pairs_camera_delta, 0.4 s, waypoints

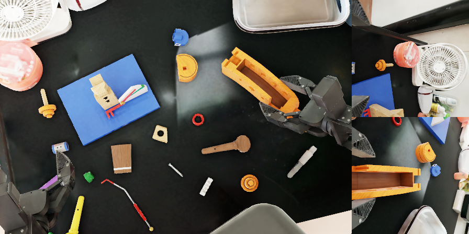R 224 -58 902, -57 -37 73, 65 -74 14, 70. L -280 76 765, -25 -67 70, 95 -30 6, 108. Camera 928, 0 -18 -98

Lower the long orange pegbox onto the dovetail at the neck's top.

R: position x=-21 y=-14 z=+21 rotation rx=+0.1 ry=-0.1 rz=-0.1 grip=-1
